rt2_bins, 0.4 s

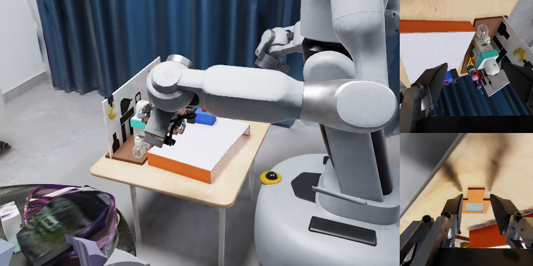R 320 -232 17, 38 34 -86, -66 75 0, 37. L 386 272 213, 42 -56 -71, 91 22 36, 72. Camera -54 1102 756, 32 -80 -51, -93 -36 -1

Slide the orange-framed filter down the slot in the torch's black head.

0 130 129 124 127 128 128 179 128 128 128 128 128 128 66
